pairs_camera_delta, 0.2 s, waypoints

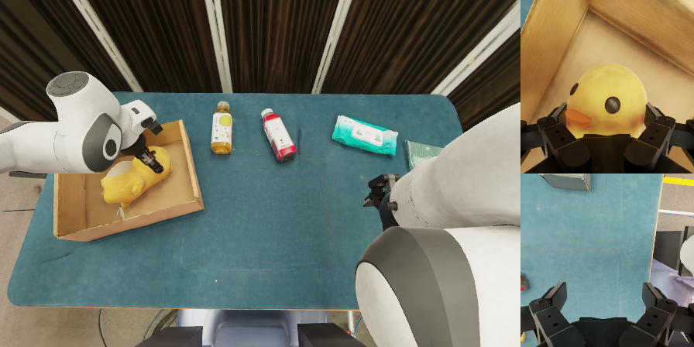R 203 99 446, 2 38 93, 4 93 -38, 85. L -323 -38 738, 3 36 93, 73 63 -27, 80. Camera 757, 0 -36 -93

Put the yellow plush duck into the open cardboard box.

L: position x=+1 y=-2 z=+7 rotation rx=+0.0 ry=-1.9 rz=+0.2 grip=-39
